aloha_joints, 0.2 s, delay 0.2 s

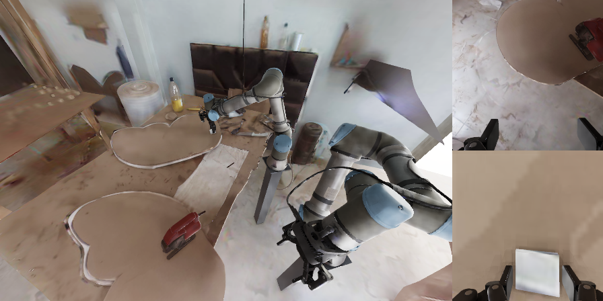R joints -122 -112 -102 -59 87 -40, 411 -728 80, -4 -3 -100, 14 -99 2, 59. L joints -45 -54 -110 -85 71 41, 379 371 430, 49 0 -87, 0 -100 0, 88. Camera 580 462 1005, -17 -69 -70, -97 23 0
[-0.784, -0.949, -1.915, -1.477, 1.246, 0.716, 1.00, -2.125, -1.951, -1.785, -1.023, 1.527, -0.693, 0.67]

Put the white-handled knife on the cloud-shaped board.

[-0.784, -0.949, -1.915, -1.477, 1.246, 0.716, 1.00, -2.126, -1.934, -1.773, -1.054, 1.527, -0.693, 0.87]
